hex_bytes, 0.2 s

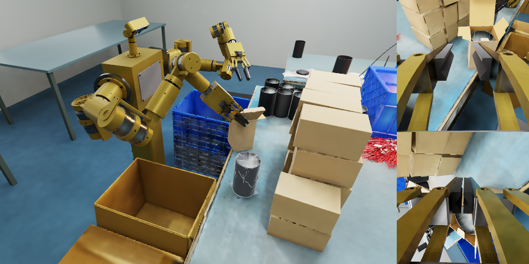R 191 533 853, 69 71 16, -69 71 -16, 2. L 235 464 1173, 20 50 -84, -97 0 -23, 29. Camera 736, 0 56 83, 100 0 0

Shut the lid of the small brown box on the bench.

7CB7C17C1800800800F54800800800800800800AD6
